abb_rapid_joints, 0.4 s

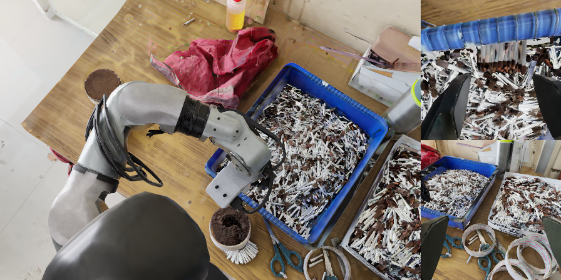R joints 10 -41 -89 -43 52 71 70, 176 -261 218, 85 45 -26, 46 -89 -1, 82. L joints -109 44 -96 4 5 -27 -70, 282 41 52, 12 0 -99, 4 100 0, 57. Camera 102 -44 756, 23 26 -94, 71 -70 -2
T_ROB_R: MoveAbsJ [10.0,-41.3,-89.3,-42.6,52.1,71.4,70.4], vmax, fine, tool0;
T_ROB_R: g_MoveTo 81.8;
T_ROB_L: MoveAbsJ [-109.5,44.2,-95.6,3.5,5.0,-26.9,-70.1], vmax, fine, tool0;
T_ROB_L: g_MoveTo 57.0;

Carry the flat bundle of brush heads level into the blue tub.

T_ROB_L: MoveAbsJ [-118.4,55.0,-92.6,1.0,-6.8,-35.8,-79.8], vmax, fine, tool0;
T_ROB_L: g_MoveTo 57.6;
